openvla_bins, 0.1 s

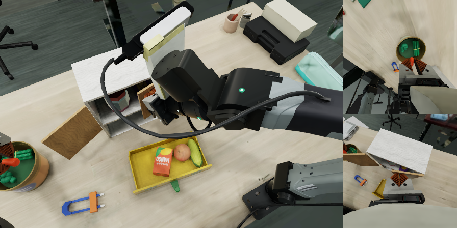R -45 -46 524, -54 -14 83, 67 -66 33, 0. L -405 116 523, 0 45 89, 8 -89 45, 19. Camera 659, 0 -46 -89

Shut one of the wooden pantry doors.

128 128 128 128 128 128 0 128 128 128 128 128 128 34
